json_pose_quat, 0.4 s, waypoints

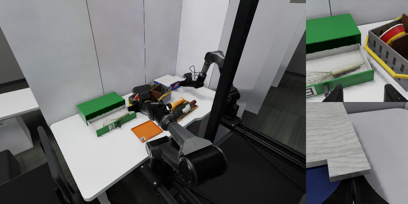R 478 -407 56, 92 -19 -34, -20 -98 -1, 0. L 217 241 245, 87 -26 -41, -29 -96 0, 34. Camera -306 599 662, 64 -55 -54, -65 -76 0
{"right": {"position": [0.478, -0.407, 0.056], "rotation": [0.053, 0.814, -0.088, 0.572], "gripper": 0.000}, "left": {"position": [0.217, 0.241, 0.245], "rotation": [0.077, 0.832, -0.122, 0.535], "gripper": 0.034}}

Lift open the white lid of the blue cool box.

{"right": {"position": [0.481, -0.406, 0.072], "rotation": [0.056, 0.816, -0.086, 0.569]}, "left": {"gripper": 0.035}}
